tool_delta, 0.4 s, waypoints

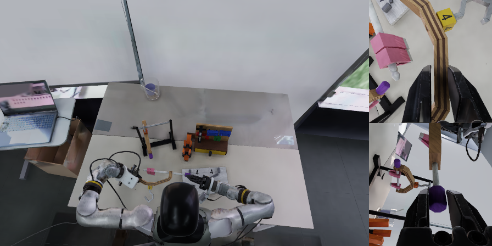R 17 976 301, -94 -7 34, -5 -94 -34, 17. L -205 982 284, 57 82 -1, -48 33 -81, 14. Camera 1136, 0 86 51, 100 0 0

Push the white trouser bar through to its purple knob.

R504502515500500500483 L500500500500500500486
